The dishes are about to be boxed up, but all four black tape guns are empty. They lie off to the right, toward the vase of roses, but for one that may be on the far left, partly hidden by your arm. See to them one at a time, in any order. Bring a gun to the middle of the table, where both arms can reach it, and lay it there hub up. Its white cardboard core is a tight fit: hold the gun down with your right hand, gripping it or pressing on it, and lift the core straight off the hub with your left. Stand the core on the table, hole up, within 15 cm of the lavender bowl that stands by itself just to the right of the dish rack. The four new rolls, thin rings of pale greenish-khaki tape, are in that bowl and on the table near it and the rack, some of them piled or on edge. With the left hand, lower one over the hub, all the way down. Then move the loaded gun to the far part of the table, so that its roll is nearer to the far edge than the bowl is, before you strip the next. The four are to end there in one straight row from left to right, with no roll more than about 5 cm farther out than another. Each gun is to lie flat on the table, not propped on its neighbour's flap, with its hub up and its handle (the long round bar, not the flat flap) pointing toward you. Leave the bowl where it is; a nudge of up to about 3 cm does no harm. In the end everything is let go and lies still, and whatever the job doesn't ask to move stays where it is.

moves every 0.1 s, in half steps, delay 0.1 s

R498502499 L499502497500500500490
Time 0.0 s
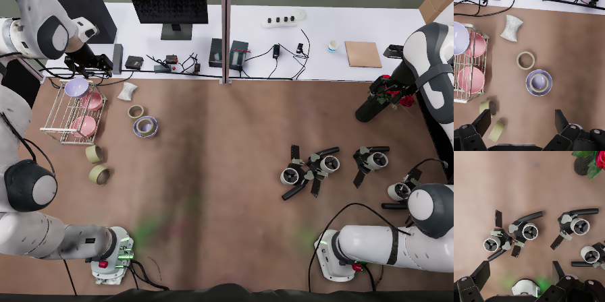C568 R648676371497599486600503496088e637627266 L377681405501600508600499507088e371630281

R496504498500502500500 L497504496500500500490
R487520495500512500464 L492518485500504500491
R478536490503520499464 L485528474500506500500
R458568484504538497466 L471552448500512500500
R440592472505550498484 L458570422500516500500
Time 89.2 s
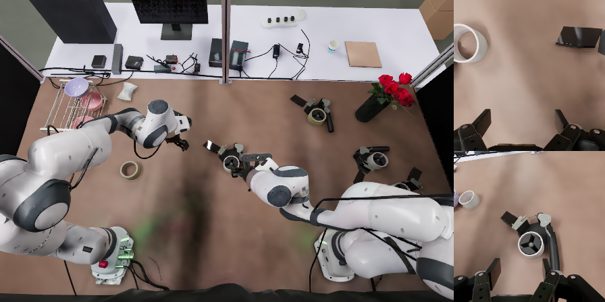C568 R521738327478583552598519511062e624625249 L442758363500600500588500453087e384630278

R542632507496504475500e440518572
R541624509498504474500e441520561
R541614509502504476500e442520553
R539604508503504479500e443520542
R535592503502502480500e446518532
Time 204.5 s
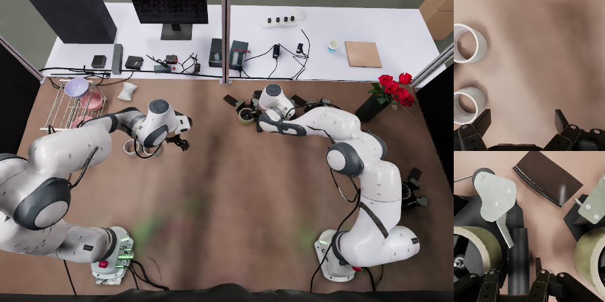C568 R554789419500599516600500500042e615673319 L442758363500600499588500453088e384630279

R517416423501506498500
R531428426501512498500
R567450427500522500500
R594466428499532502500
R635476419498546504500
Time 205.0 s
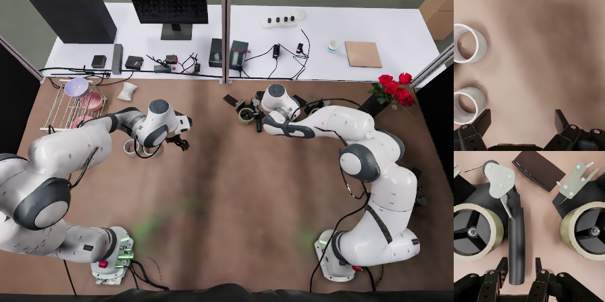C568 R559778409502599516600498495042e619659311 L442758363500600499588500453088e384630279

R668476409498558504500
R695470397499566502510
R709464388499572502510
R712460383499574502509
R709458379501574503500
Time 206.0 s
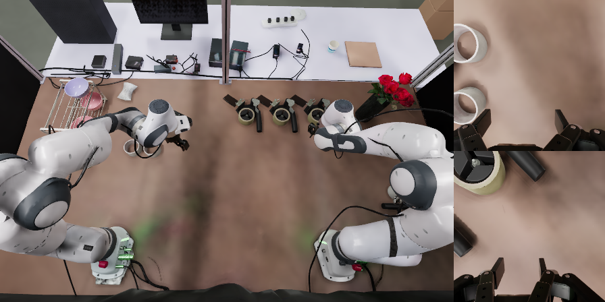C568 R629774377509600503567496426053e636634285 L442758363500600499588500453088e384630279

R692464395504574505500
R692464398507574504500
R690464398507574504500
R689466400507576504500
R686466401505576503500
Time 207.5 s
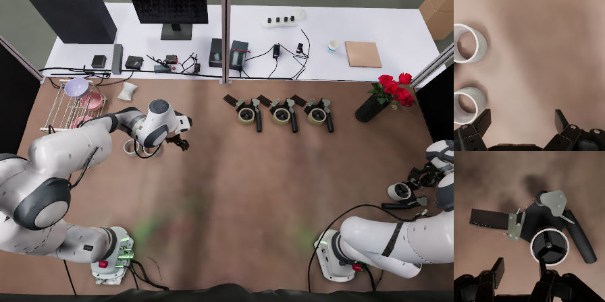C568 R741761321500600500444500417053e656630266 L442758363500600499588500453088e384630279

R556516494499524502500
R532526504499516502500
R518526505499512502500
R514520508500510500500
R514510508501508498500
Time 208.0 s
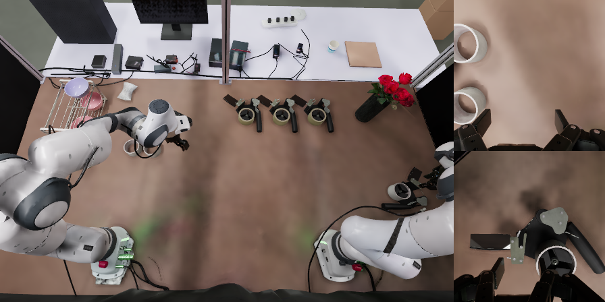C568 R746766319498600499438498422053e661633271 L442758363500600499588500453088e384630279

R516500509502508496500
R516496509502506496500
R515494510504506497500
R515494510504506497500
R516494509502506496500
R515496506502506496500
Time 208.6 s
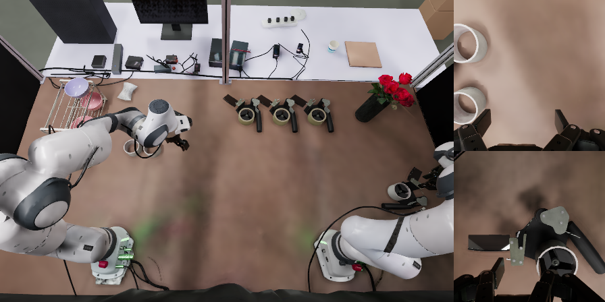C568 R747767320498600499437498422053e662634272 L442758363500600499588500453088e384630279

R511498504
R506500501
hold
hold
hold
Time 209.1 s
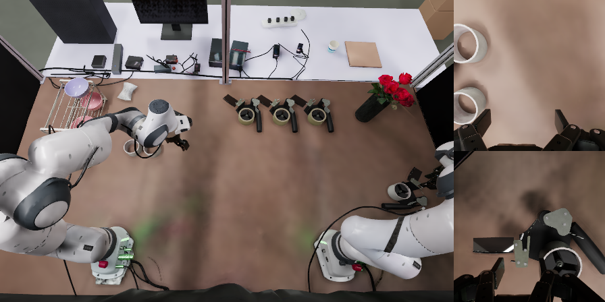C568 R748766320499600499435499424053e662634272 L442758363500600499588500453088e384630279

hold
hold
hold
hold
hold
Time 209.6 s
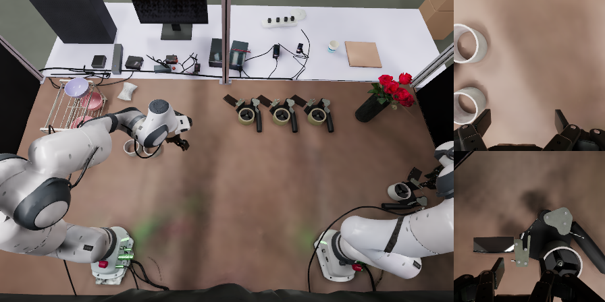C568 R748766320499600499435499424053e662634273 L442758363500600499588500453088e384630279

hold
R503502499
R506504501
R508514502
R508524502
R506540501
R506552501
R504560500
R504564502
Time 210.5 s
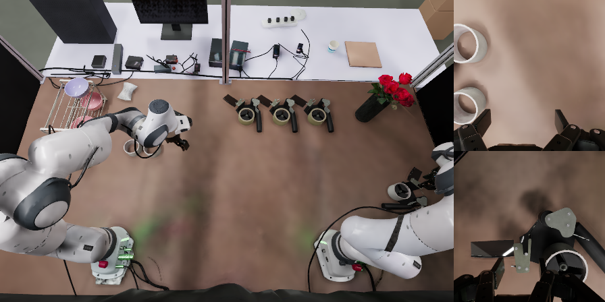C568 R749772320499600499433499426053e665636276 L442758363500600499588500453088e384630279

R500562504
R500558504502494501500
R500546504502494501500
R503536504502494501500
R503522504502494501500
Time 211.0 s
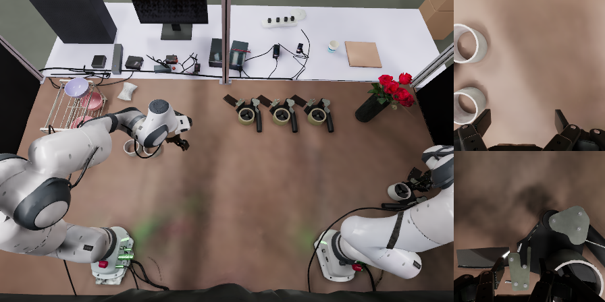C568 R749782320500600498433499426053e668640281 L442758363500600499588500453088e384630279

R503512504504494502500
R501504503504494502500
R501502503504494502500
R501500503504492502500
R499502502503492504500
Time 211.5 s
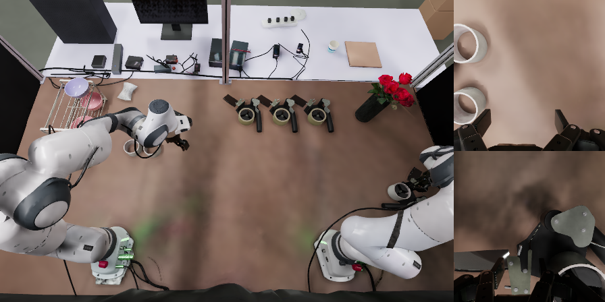C568 R749784320500600498433499426053e669641282 L442758363500600499588500453088e384630279

R500500500503494504460
R500500500501496503460
R498500499501498503460
R496500500499500502467
R495500502499500502470
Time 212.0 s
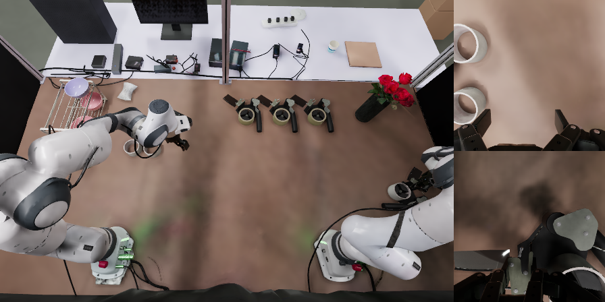C568 R750784320499600500435499424030e670641281 L442758363500600499588500453088e384630279

R495500502499500502470
R495500502499500502470
R495500502
R496500500
hold
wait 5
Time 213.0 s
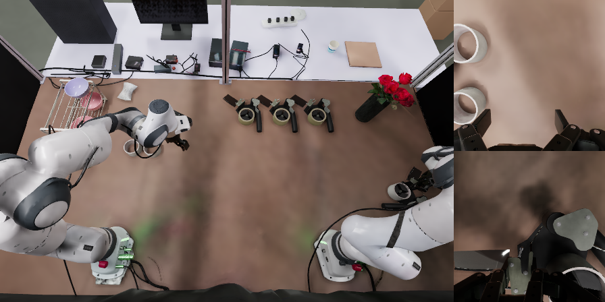C568 R750784320499600499435499424030e670641281 L442758363500600499588500453088e384630279

hold
R499490502
R497480501
R487450502501498498490
R479418505
R450408509500492496490
R422406510500486496490
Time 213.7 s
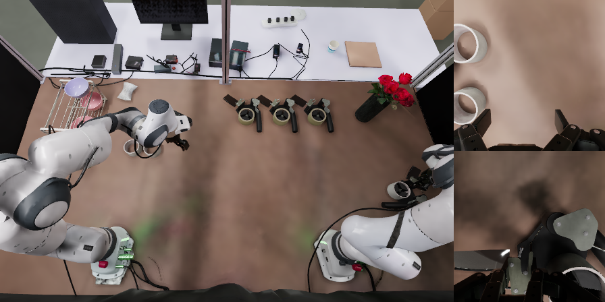C568 R748781322497600499436498423030e668640280 L442758363500600499588500453088e384630279

R372430513500480496490
R336452513502474496490
R304470516502468496490
R292476523503466495490
R287478532504464493490
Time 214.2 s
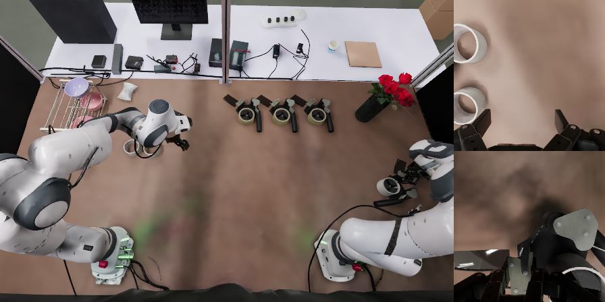C568 R723774328496600497449495414030e656632272 L442758363500600499588500453088e384630279

R286476534507462492490
R289474536509462491490
R294474536511462492490
R296474537511462492490
R297476538510462494490
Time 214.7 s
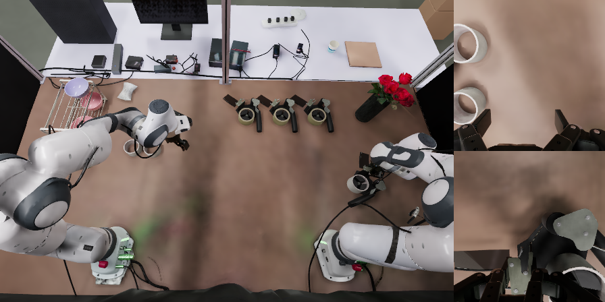C568 R677773336496600495475494403030e643627263 L442758363500600499588500453088e384630279

R299478539510462494490
R302478542510462494490
R303480543510462494490
R302480545512462495490
R302482549511464497490
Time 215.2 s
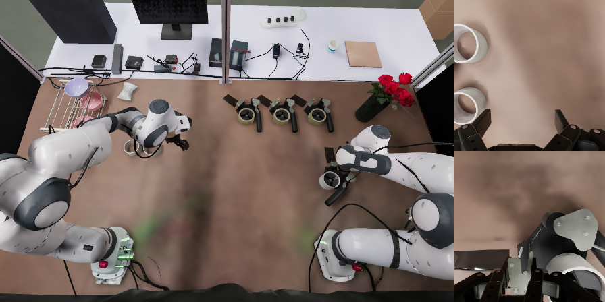C568 R636773343499600495502495400030e635626261 L442758363500600499588500453088e384630279

R301484556510464499490
R300488562509464500490
R298494565506464501490
R295500566504464500490
R294502565503464499490
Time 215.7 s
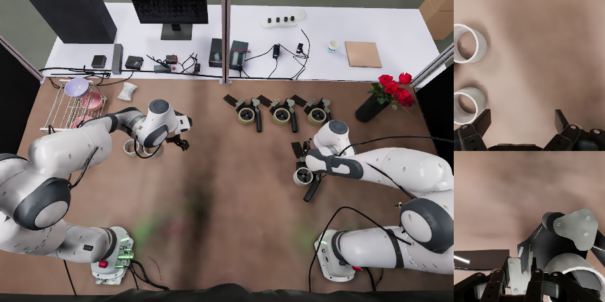C568 R597770350499600498528499404030e627628267 L442758363500600499588500453088e384630279

R294502565501464498490
R296500569501464498490
R297500572504464497490
R296500573504464497490
R293500574504464497490
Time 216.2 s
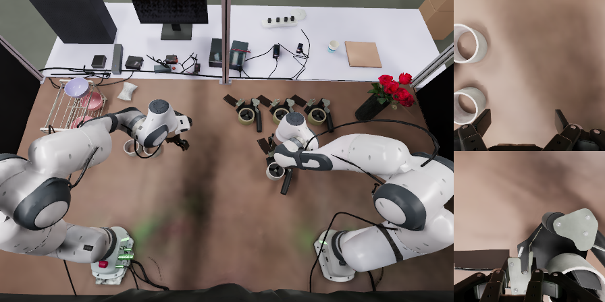C568 R561771357499600497549498413030e617634281 L442758363500600499588500453088e384630279

R292500573504464497490
R292500576505464498490
R294502577505464498490
R312508573505466498490
R329516571504468500490
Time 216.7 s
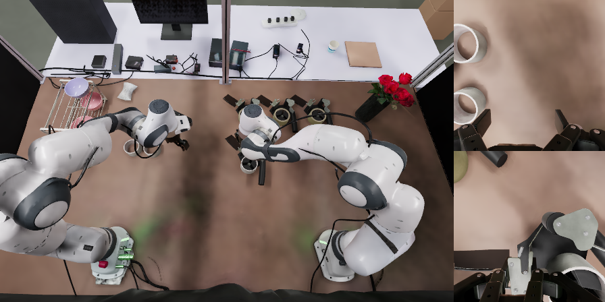C568 R523771364500600496568497427030e602648294 L442758363500600499588500453088e384630279

R367530564506474501490
R398540558506480501490
R437542550507486499490
R464540542505490498490
R481526535507492499490
